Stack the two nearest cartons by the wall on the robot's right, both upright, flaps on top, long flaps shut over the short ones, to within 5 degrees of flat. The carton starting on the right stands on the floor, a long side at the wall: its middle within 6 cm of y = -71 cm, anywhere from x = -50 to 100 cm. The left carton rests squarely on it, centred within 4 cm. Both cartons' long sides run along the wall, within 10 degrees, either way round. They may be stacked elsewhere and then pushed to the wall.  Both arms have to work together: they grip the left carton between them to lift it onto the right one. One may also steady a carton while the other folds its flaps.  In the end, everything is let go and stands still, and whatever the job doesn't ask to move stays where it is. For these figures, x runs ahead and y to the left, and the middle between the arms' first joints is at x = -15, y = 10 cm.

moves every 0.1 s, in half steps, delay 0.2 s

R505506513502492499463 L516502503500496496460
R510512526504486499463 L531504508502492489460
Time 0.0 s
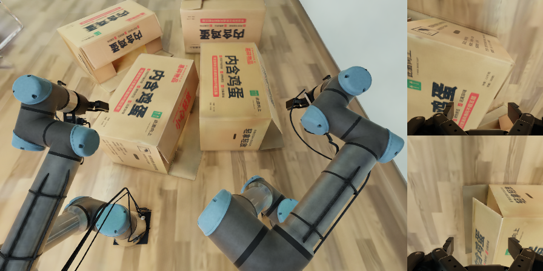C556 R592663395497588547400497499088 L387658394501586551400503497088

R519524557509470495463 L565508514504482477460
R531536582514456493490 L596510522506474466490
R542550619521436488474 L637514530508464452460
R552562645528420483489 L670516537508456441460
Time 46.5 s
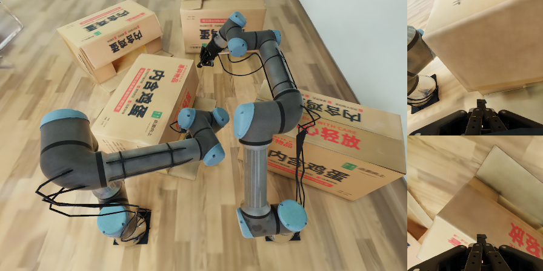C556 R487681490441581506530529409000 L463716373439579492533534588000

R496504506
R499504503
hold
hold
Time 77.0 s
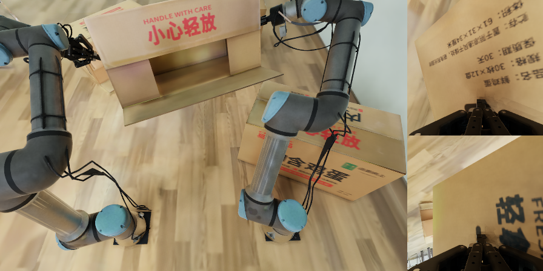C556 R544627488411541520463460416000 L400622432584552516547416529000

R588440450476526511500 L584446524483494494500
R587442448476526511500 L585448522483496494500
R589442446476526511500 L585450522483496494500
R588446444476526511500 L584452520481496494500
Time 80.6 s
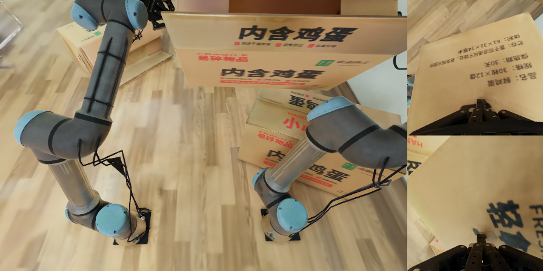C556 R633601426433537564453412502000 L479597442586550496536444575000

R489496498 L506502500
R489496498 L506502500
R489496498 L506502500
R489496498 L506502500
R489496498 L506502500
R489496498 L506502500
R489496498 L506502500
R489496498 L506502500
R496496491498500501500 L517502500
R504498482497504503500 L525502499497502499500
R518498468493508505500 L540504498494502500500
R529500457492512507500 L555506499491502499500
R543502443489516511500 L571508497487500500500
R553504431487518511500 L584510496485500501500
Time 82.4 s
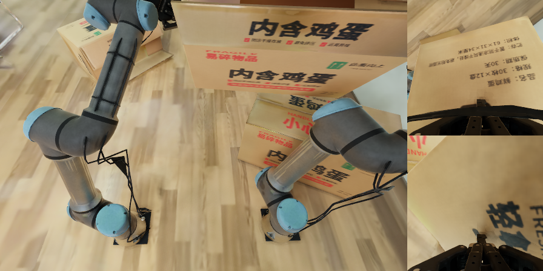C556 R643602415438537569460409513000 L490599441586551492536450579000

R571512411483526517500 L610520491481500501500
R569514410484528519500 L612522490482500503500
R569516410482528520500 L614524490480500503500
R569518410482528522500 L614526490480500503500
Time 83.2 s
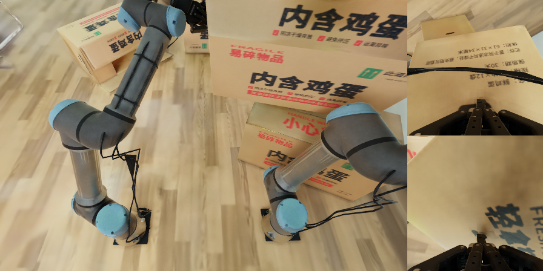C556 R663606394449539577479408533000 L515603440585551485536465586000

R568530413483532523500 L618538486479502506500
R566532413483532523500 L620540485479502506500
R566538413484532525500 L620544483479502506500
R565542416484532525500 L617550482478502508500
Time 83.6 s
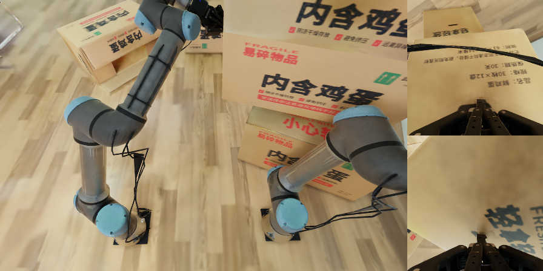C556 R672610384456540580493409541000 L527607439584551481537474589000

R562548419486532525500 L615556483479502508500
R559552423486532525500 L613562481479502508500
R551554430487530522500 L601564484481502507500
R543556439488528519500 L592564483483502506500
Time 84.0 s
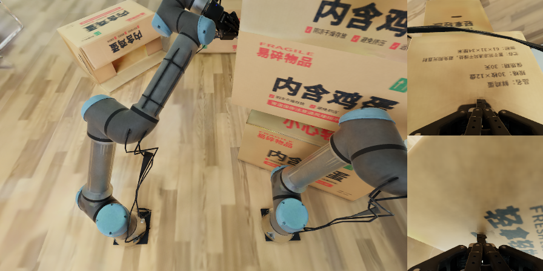C556 R681616373463541583508412547000 L540613437582552476537483591000

R531550452491522516500 L574556485487502505500
R523544464493518511500 L561550486491502504500
R511530477495512508500 L543536490494502502500
R502518489498508505500 L531526491
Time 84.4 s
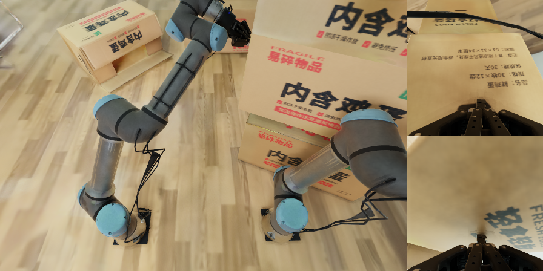C556 R687622366470543585520415549000 L549620436581552472538490592000

R496508495 L522518492
R494502500 L516510492
R491500504 L514508493
R491498504 L512506493
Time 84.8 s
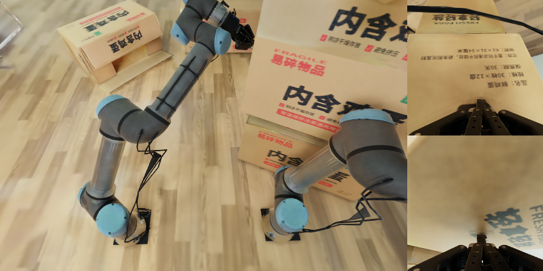C556 R689625364472543586523416549000 L552622436580552472538491592000

R491498504 L512504493
R489498504 L511504494
R489496504 L511504494
R489496504 L510504492
R489496504 L510504492
R489496504 L510504492
R489496504 L510502492
R489496504 L510502492
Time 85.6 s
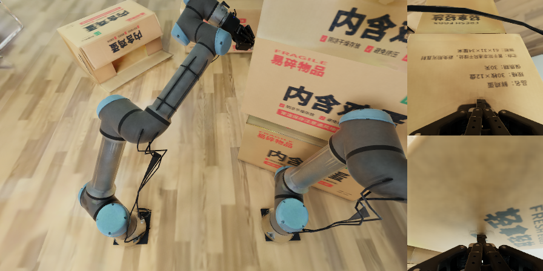C556 R689625364472543586523416549000 L552623436580552472538492592000

R489496504 L510500492
R489496504 L510500492
R493506505 L514512493
R498516505 L519522493
R505526507 L525532493
R509534507 L529538491
R507530508 L524534491
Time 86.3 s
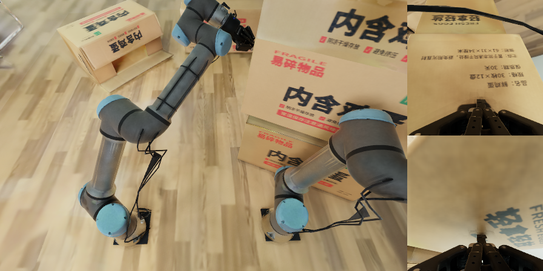C556 R690626364472543586524416549000 L553625436580552471538492592000

R505528507 L520530490
R502524506 L514524491
R500522504 L510520492
R498520505 L506518493
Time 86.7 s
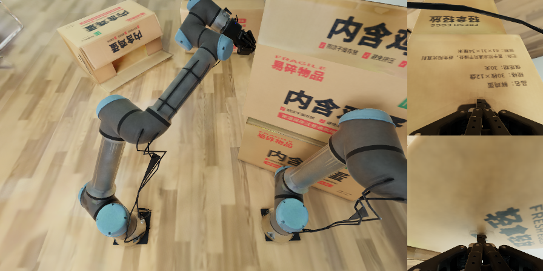C556 R691630364473543586523416549000 L554629436580552472538492592000

R497520503 L504518494
R497514503 L504512494
R495510504 L502508495
R494504502 L502504495
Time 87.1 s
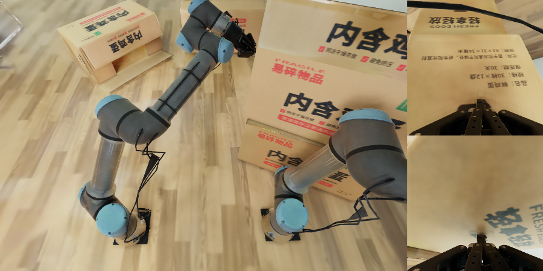C556 R692632364472543586524416549000 L555632436580552471538492592000

R494502502 L502504495
R494502502 L503504497
R494500502 L503504497
R494500502 L503502497
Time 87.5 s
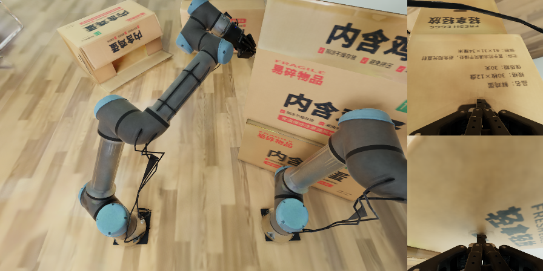C556 R692633364472543586524416549000 L555632436580552471538492592000

R494500502 L503502497
R494500502 L503502497
R494500502 L503502497
R494500502 L503502497
R494500502 L503502497
R494500502 L503502497
R506498493497500499500 L489502504
R519496482 L476502511498500501500
R528482449493514494500 L445498525501496502500
R540470419491526488500 L414494539503492503500
R528450376484546480500 L380484549509484507500
R511432346477562472500 L354476555514478510500
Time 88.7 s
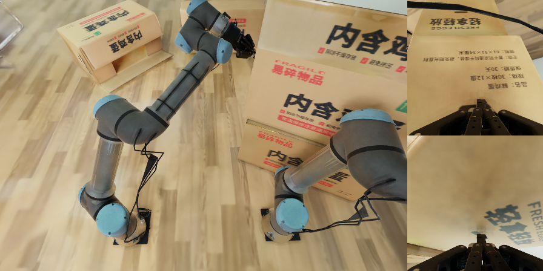C556 R694632361475544586524417550000 L551632437580552471538492592000

R480416328467578468500 L336468557517472511500
R457408317459590464500 L325462557519468510500
R427398322449598466500 L318460555520468508500
R406390330439602469500 L315460554518470504500
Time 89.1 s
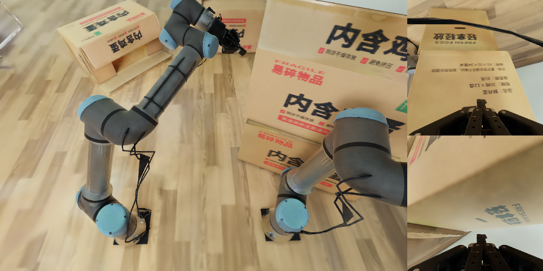C556 R695623342504555583528419552000 L534628444580557482530488595000

R391374351431598481500 L314462550518470504500
R381360370424594490500 L311462549518468502500
R373346396420584504500 L323466545518468504500
R367332418418578514500 L334470541516470503500
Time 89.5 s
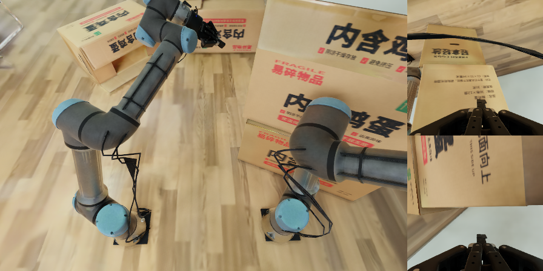C556 R684610322540571557542430558000 L512623450581559496518481597000

R360332450420570519500 L363476532514474503500
R352334476422564521500 L388482527511478502500
R353354500432556513500 L423490518509486501500
R353372519439548503500 L453494511506490500500
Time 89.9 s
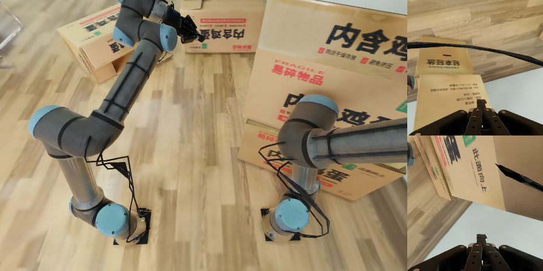C556 R668590313546588516565455562000 L493620454580560510507475597000

R362392530450540493500 L473498508504494500500
R367406539460532483500 L485500506
R378420544469524475500 L491500504
R385430547476516470500 L495502504
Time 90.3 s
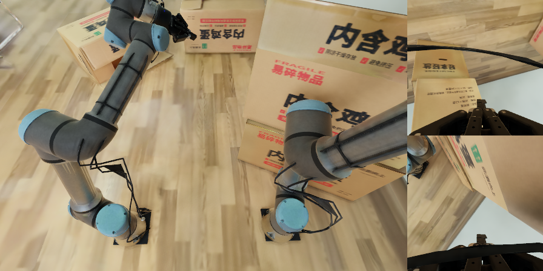C556 R650576316544589485577472557000 L488619455579559514503473596000

R393442551484508468500 L496502501
R400450552489500466500
R407466558496492465500
R411476563500484466500
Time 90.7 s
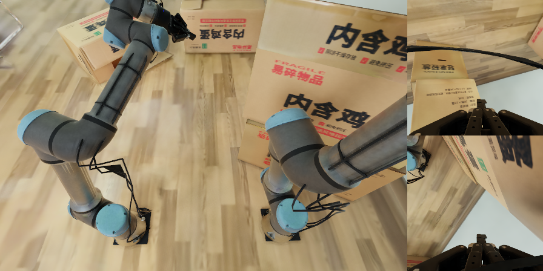C556 R636568322552581473577468555000 L488619456579560515503472596000

R412494573503476469500
R414508584507470472500
R416520600508464476500
R418530612507460478500
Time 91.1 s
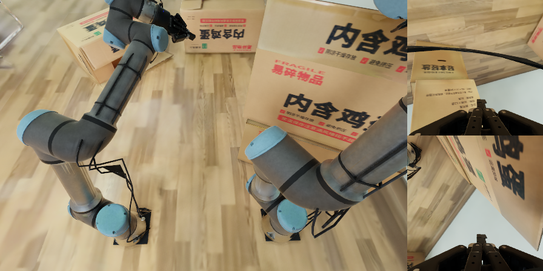C556 R626565331565573477568458560000 L487619456579560515503472596000

R448518622505468485500
R477502628505476490500
R510492631502484495500
R535488632501492497500
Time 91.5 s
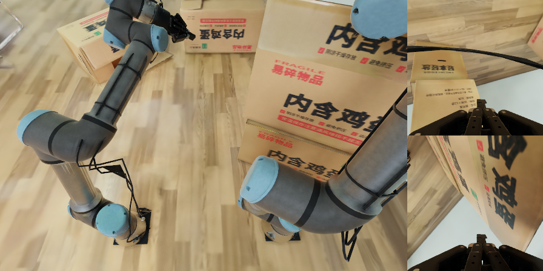C556 R618568344573568489555451568000 L487619456579560515503472596000

R549496631
R555508631
R558528628
R559544623
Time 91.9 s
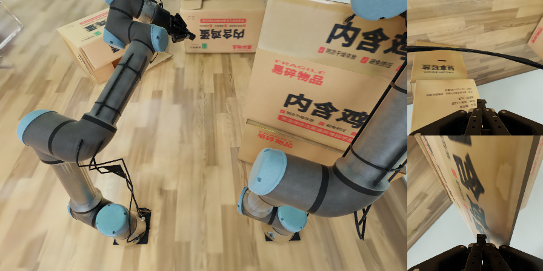C556 R622567360574567492552451569000 L487619456579560515503472596000

R555564614
R553582606
R545594592
R538602578
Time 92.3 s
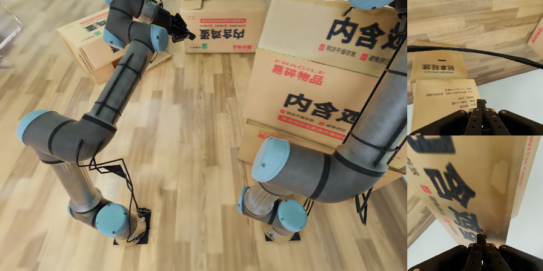C556 R629572374574567492552450570000 L488619455579560515503472596000

R527592556
R519584540
R514568527
R509556518
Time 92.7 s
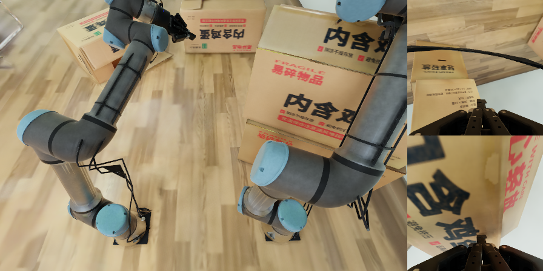C556 R633583383574567492552451570000 L488619455579560515503472596000

R506544511
R505534507
R501524504
R501514502
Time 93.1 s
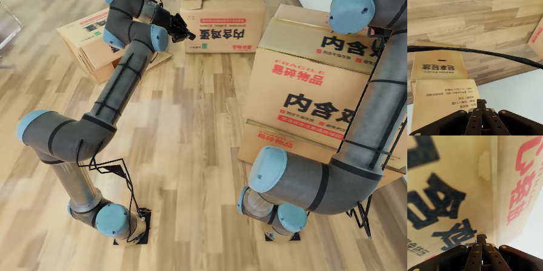C556 R634590385574567492552451570000 L488619455579560515503472596000

R500508500
R500504500
hold
hold
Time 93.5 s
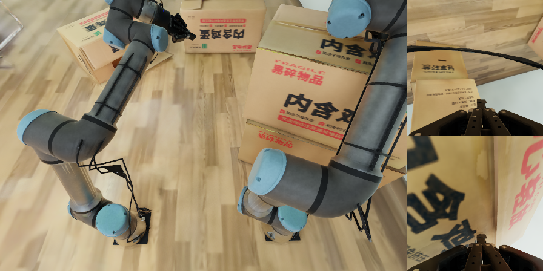C556 R634591386574567492552451570000 L488619456579560515503472596000

hold
R497486499
R497470497500498500500
R476442481497492499500
R458422469495484498500
R422416435492472495500
R393418408486460492500
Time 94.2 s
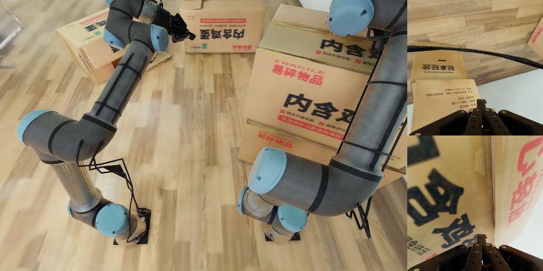C556 R633587384574567493551451571000 L488619456579560515503472596000

R369442378484448491500
R352466357481438490500
R347514354479430489500
R347554359479422489500
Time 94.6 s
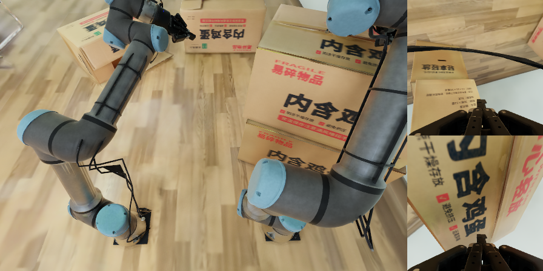C556 R619578373576565503536453581000 L488619456579560515503472596000

R356604383479420489500
R365640407479418489500
R379672439481420490500
R389692460482424492500
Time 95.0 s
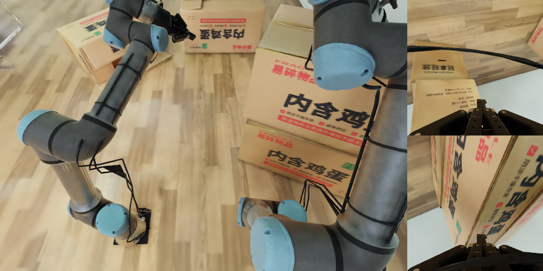C556 R601586357575562522506460592000 L488619456579560515503472596000

R399704480484430491500
R404712493486434492500
R410718504488438492500
R414720511489440489500
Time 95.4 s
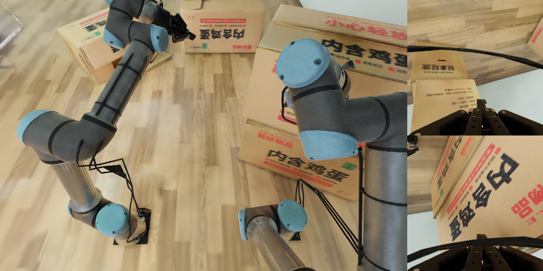C556 R588609353568562540476468591000 L488619456579560515503472596000

R420722515489442489540
R422722521491444488540
R426724525491446488540
R426724530489448487540
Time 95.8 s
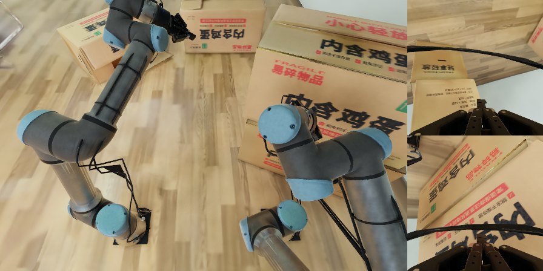C556 R577635354559562553453473584000 L488619456579560515503472596000

R428722536487450488540
R429722539486450486540
R432722547484450485540
R436720552481450484540
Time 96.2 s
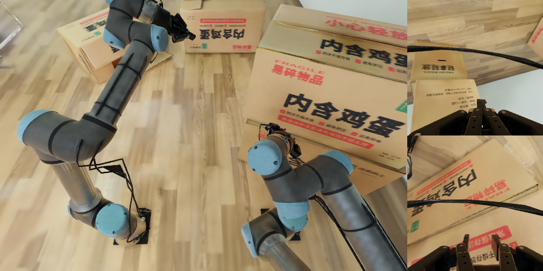C556 R569662359549562561435480573040 L488619456579560515503472596000

R443718558481450484540
R451716563480450482527
R464698565483454483513
R477680564485458482508
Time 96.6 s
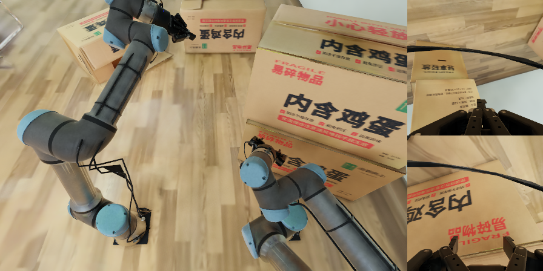C556 R561688365540564566420489559080 L488619456579560515503472596000

R493642556489468487500
R503610548492476490500
R506572532495486493500
R506542521497492497500
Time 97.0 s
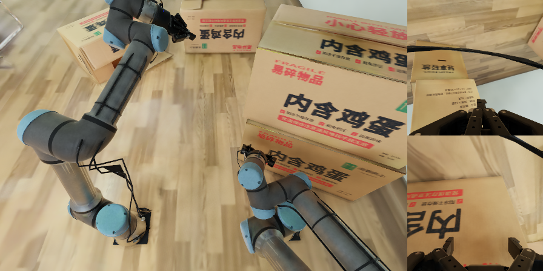C556 R558709373533565568411498545088 L488619456579560515503472596000

R504522511
R502510506
R501506504
hold
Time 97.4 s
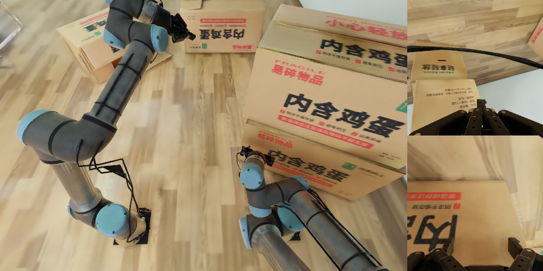C556 R559714375532566569409499542088 L488619456579560515503472596000

hold
hold
hold
hold
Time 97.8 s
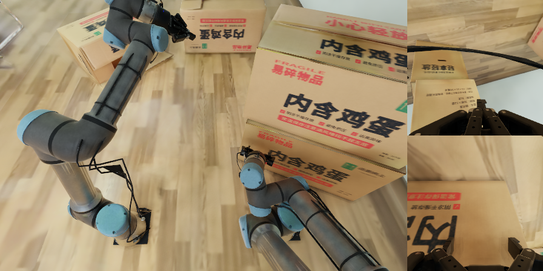C556 R559714376532566568409500542088 L488619456579560515503472596000

hold
R503498507
R508498516
R511498524
R513498529
R514498531
R511498530
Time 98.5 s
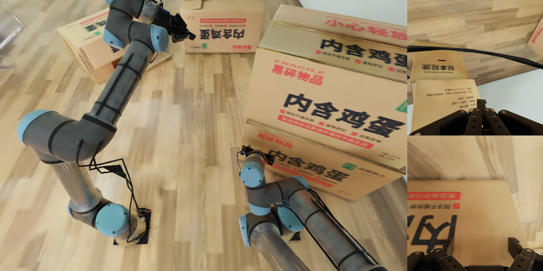C556 R560715377532566568409500542088 L488619456579560515503472596000

R509494529502502499500
R506492528
R504488528502504499500
R503486531500506500500
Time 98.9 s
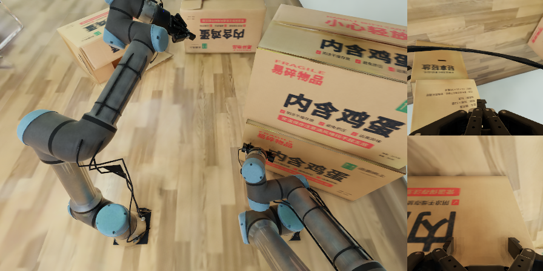C556 R561715381532566568409500542088 L488619456579560515503472596000

R504484533500506500500
R503482537500508500500
R504484539502508499500
R503484542502508499500
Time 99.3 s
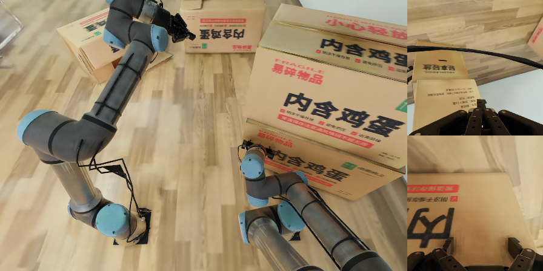C556 R562713384533566567410500544088 L488619456579560515503472596000

R503488544502508499500
R502488546500508500500
R503490548500510500500
R506490549500510500500
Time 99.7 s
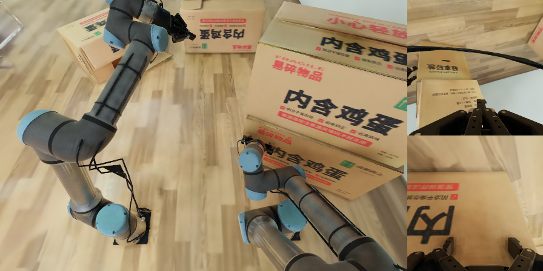C556 R562712389536566566412500547088 L488619456579560515503472596000

R506490551500510500500
R506490551502510499500
R507490553502510499500
R510490554502510499500
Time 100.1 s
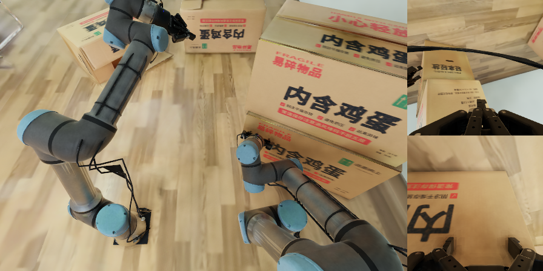C556 R563711395538566565414500551088 L488619456579560515503472596000

R510490554502510499500
R510492556500512500500
R510490556501512502500
R511490558501512502500
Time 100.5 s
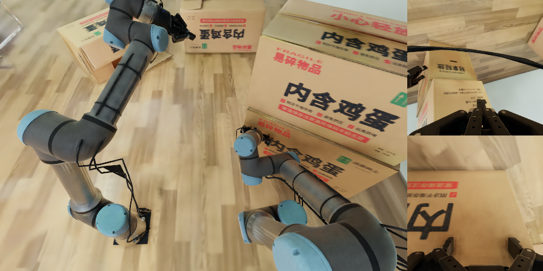C556 R564710401541566563416501554088 L488619456579560515503472596000

R513492557500512500500
R514490559500512500500
R515492558500512500500
R516490560502512499500
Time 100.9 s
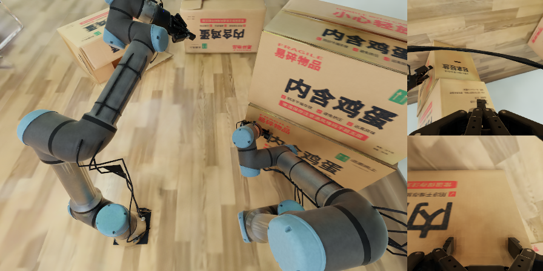C556 R565710408544566561419500558088 L488619456579560515503472596000

R518490559502512499500
R519490561502512499500
R519490561500512500500
R519490563500514500500
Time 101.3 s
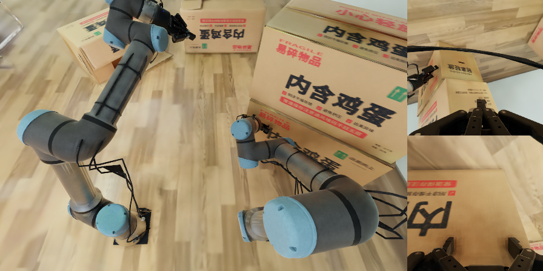C556 R567709415547566559422500562088 L488619456579560515503472596000

R521490563500514500500
R522490564500514500500
R524490564500514500500
R525490566500514500500
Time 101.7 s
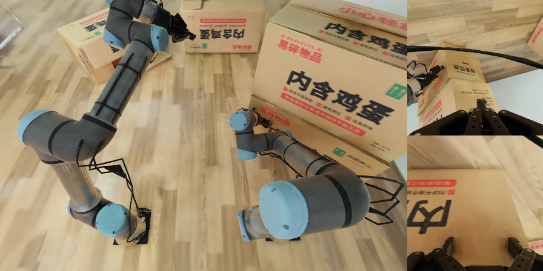C556 R569708422550566556425500566088 L488619456579560515503472596000

R527490567502514499500
R527490567502514499500
R530490568502514499500
R530490568500514500500
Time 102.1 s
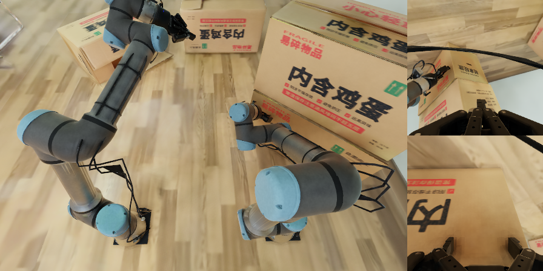C556 R572707430553566553429500570088 L488619456579560515503472596000

R532490567500514500500
R533490566500514500500
R533490566500516500500
R535488566500516500500
